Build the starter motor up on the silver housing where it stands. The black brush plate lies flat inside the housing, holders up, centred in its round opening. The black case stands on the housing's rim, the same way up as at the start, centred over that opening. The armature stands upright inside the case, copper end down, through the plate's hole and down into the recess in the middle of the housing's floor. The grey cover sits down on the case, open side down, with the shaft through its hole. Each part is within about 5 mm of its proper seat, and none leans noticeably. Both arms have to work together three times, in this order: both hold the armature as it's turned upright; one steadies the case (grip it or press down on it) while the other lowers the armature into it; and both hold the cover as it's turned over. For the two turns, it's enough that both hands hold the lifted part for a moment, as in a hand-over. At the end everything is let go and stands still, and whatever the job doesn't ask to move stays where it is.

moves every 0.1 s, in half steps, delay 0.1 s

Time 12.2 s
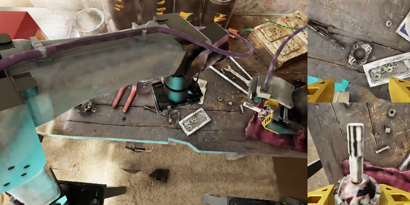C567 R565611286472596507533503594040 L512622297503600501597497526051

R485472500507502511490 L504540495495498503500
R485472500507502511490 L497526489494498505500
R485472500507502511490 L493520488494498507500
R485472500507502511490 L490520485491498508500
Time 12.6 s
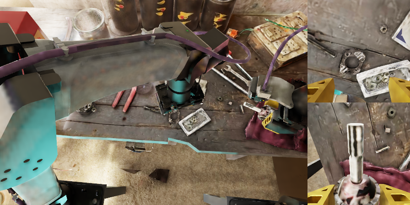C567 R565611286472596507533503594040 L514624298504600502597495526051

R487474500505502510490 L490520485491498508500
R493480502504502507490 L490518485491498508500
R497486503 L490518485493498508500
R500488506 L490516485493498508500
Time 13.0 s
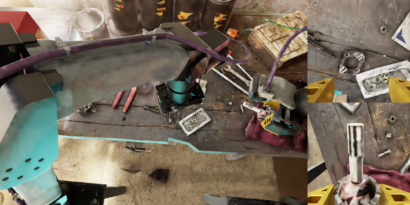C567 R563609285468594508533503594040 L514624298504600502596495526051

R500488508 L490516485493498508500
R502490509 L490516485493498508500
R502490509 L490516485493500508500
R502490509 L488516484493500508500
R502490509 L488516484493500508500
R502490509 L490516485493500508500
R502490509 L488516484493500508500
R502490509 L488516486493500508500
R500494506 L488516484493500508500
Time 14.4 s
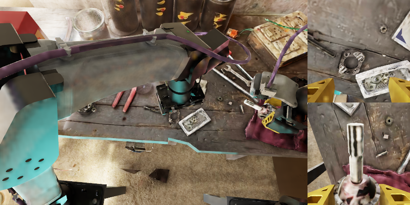C567 R563608286467594509533502594040 L514625298504600502596495526051

L489514488494498507500
L490508491494498505500
L490502493
L492502493
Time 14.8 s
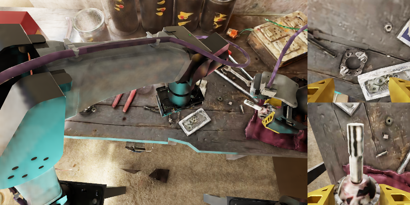C567 R563608286467594509533502594040 L514626297503600500597497526051

L492502493
L490506493
L490510491
L488522490
L490530491498500499500
L493534494
L499532498
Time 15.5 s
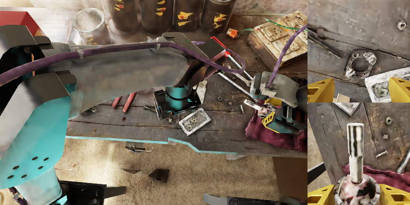C567 R563608286467594509533502594040 L511631295500600498597500526051

L505524504504500495500
L507520506
L505514504
L505508504
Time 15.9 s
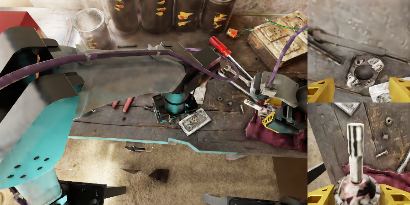C567 R563608286467594509533502594040 L511634295502600499597499526051

L503504503
hold
hold
L503502503
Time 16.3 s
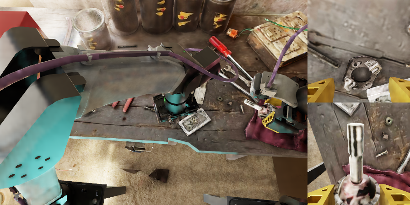C567 R563608286467594509533502594040 L512634295502600500597498526051

L507502504
L507500504
L507496506
L508490507
L508490507
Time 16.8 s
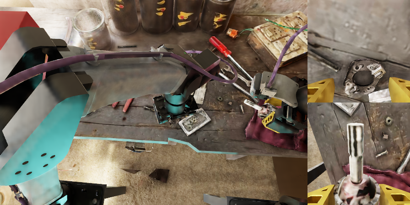C567 R563608286467594509533502594040 L511636295501600499597499526051

L508490507
L508490507
L508490507
L508490507
L508490507
L508490507
L508492507
L503494503
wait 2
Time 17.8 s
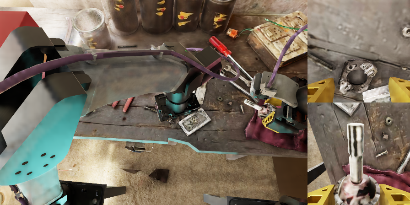C567 R563608286467594509533502594040 L513635296503600500597497526051

L497506497
L497510497497500503500
L497512497
L495516496
L495518496496500505500
L495514496
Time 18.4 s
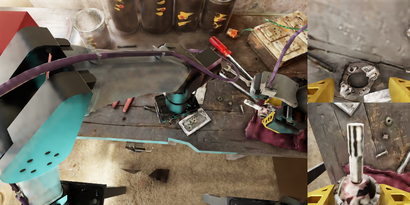C567 R563608286467594509533502594040 L512636296501600499597499526051

L495518496496500505500
L495518496
L500500500500500500500
hold
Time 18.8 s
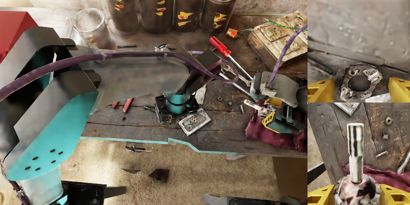C567 R563608286467594509533502594040 L512637295500600498597500526050

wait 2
L500500500500540500500
L500500500500580500500
L500500500500574500495
L500500500500554500495
L500500500500530500494
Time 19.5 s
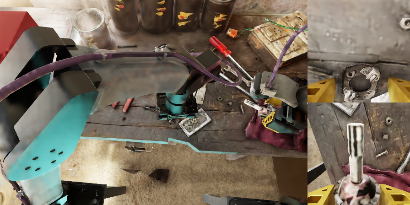C567 R563608286467594509533502594040 L512637295500600498600500500046

L500500500500518500494
L500500500500512500494
L500500500500508500494
L500502500500506500494
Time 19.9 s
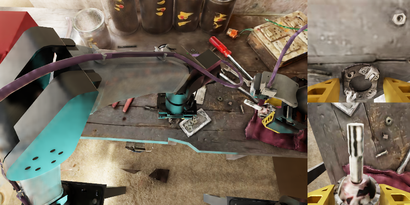C567 R563608286467594509533502594040 L512637295500600498600500495039

L500500500500506500494
L500500500500506500494
L500500500500506500495
L500500500500506500495
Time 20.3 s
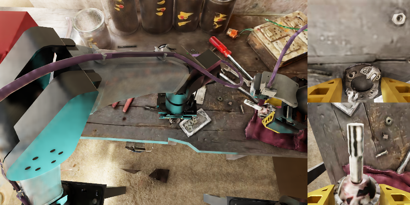C567 R563608286467594509533502594040 L512637295500600498600500494035

L500490500500506500507
L500480500
L496456501
L486432498
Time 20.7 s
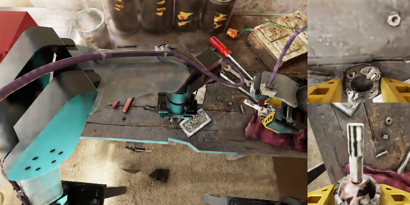C567 R563608286467594509533502594040 L513636296501600499600499492035

L454418495499506502500
L420406495499510502500
L376408497500516500500
L337424493497518503500
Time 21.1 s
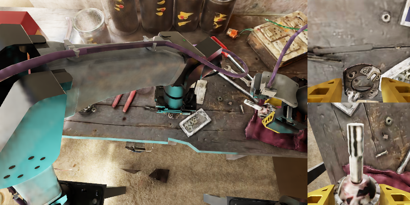C567 R563608286467594509533502594040 L508625298503600501599497488035

L312446486496524507500
L313454482494528507500
L320456480494534507500
L324456481494536505500
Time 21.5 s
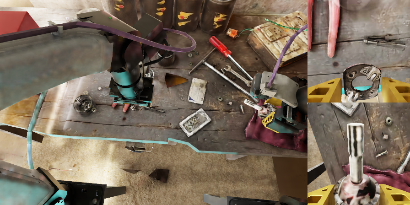C567 R563608286467594509533502594040 L483617299502600500599498483035

L327460478494538505500
L327462472494538505500
L354480471493538504500
L381496473493536504500
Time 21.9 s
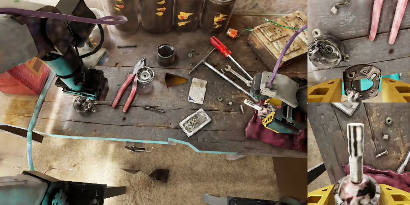C567 R563608286467594509533502594040 L455610302502600502597499474035

L429526479491532503500
L460546486491526502500
L483556495494518500500
L491562508498510501500
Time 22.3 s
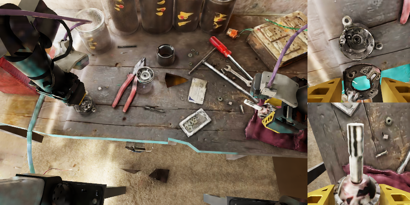C567 R563608286467594509533502594040 L443613300501600497592498462035

L492550512
L495534511
L494520507
L494516500
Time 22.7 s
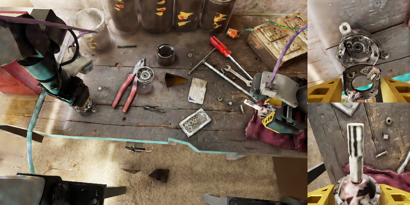C567 R563608286467594509533502594040 L443618302501600497592498460035

L493514494
L493514489
L493514489
L493514489
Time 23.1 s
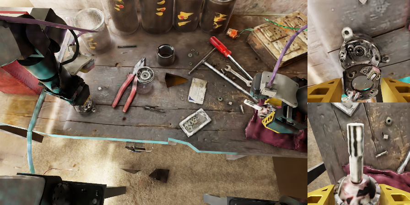C567 R563608286467594509533502594040 L443618303501600499591499459035

L493514489
L493514489
L493514489
L493514489
L493514489
L495510490
L497504497
hold
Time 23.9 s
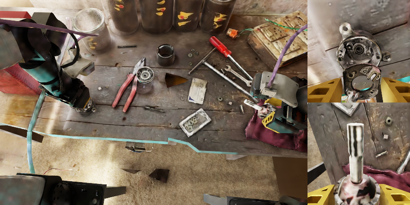C567 R563608286467594509533502594040 L443620302501600497592498460035

hold
hold
L499504504502500501500
L498506506504502499500
L500514513506504500500
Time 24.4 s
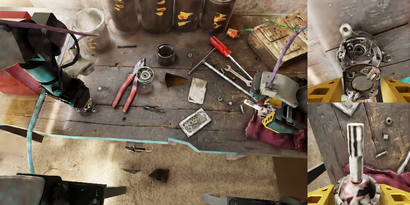C567 R563608286467594509533502594040 L443620302501600498591498460035

L501520517508504500500
L503524520508504500500
L503526520508504500500
L502522515506504500500
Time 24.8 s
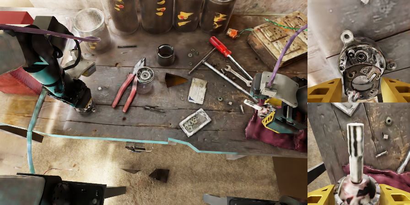C567 R563608286467594509533502594040 L443624304501600501591499458035

L502514513
L502508509
L502504507
L501504502
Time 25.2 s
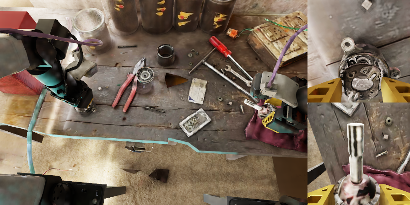C567 R563608286467594509533502594040 L443626305501600503590500457035

hold
L501508498498500501500
L499514496494500500500
L499512496
L499514496494500500500
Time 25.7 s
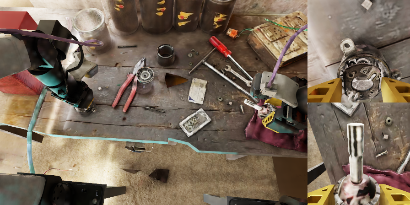C567 R563608286467594509533502594040 L443627305501600501590500457035

L499514496494500500500
L499516496494500500500
L500518494492500500500
L500518494492500500500
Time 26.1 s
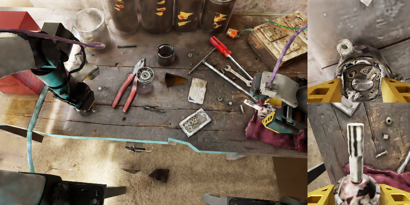C567 R563608286467594509533502594040 L443629304501600498590498457035

L500518492491500502500
L500500500500500500500
hold
L500498500
L501498498
L501496498
L502494499
L502492499
L502490499
L503488497
L503486497
L503484497
L503482497
L503480497
L506478495
L504478495500500500514
L503478497500500500510
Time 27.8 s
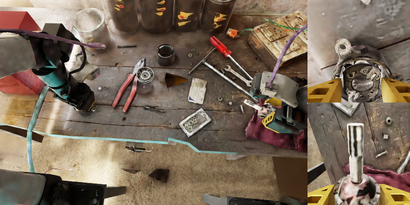C567 R563608286467594509533502594040 L443629304501600497590498457038

L503482497500500500506
L503486497
L503486497
L501486496
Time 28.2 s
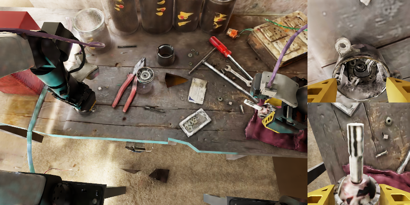C567 R563608286467594509533502594040 L443628304501600498590498457045

L503486497
L503474497
L503462497
L510434501
L520408510
L550394527507502498536
L578396533507504496536
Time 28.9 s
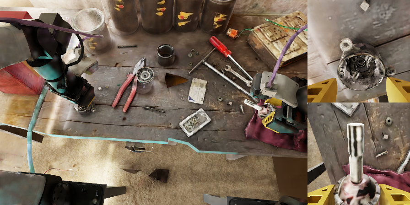C567 R563608286467594509533502594040 L444622307501600499590498456053

L608410543509502492519
L625426551507500492500
L633442558505498491500
L637450559505498491500
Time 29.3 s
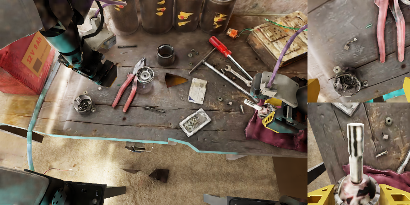C567 R563608286467594509533502594040 L464608319504600509586501448081

L638446564507498490500
L639442566507498490500
L633446564507498490500
L629452559507498490500
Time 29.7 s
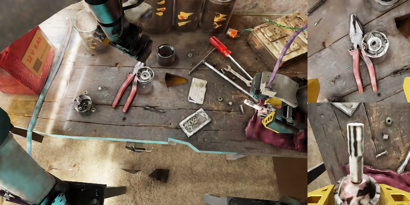C567 R563608286467594509533502594040 L485601332510598516583501445081

L603476545502496492500
L583496537499496496500
L550526521496494499500
L531544513494494500500
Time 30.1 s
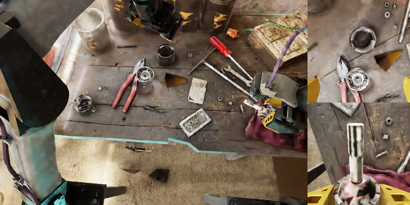C567 R563608286467594509533502594040 L502598342515597521582500443081

L524554511496494501500
L526562516
L531570524
L532574526
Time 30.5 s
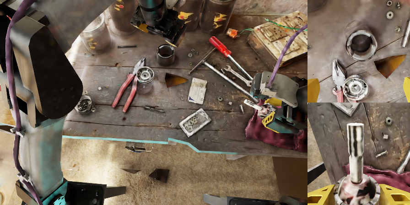C567 R563608286467594509533502594040 L504607344513598517583499444081

L532566526
L531556524504496495500
L526534518504496495500
L522518511504496495500
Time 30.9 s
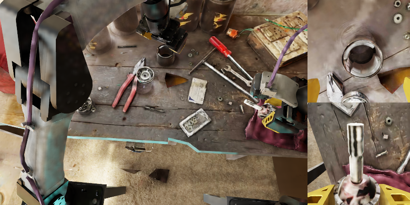C567 R563608286467594509533502594040 L506616347512598517583499444081

L519510506
L518508503
L516508501
L516506501
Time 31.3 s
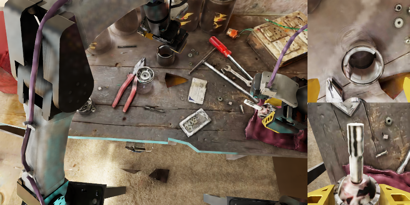C567 R563608286467594509533502594040 L506617348513598518583499444081

L515506500
L515508500
L515508498
L515506500
L515508500
L515506500
L515506500
L515506500
L515506500
L515506500
L515506500
L513506500
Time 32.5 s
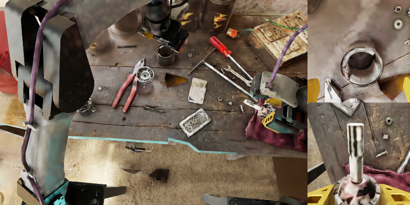C567 R563608286467594509533502594040 L507617348514597518584499445081

L508504500
L503500503
hold
hold
